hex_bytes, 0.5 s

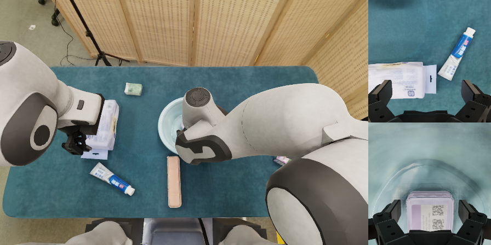R 37 810 266, 0 100 0, -91 0 -41, 73. L -266 542 182, -1 100 -1, -6 -1 -100, 85. Camera 839, 0 93 37, 100 0 0

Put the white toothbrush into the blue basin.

8087F24C08097FB7FC25E800800800800800800004
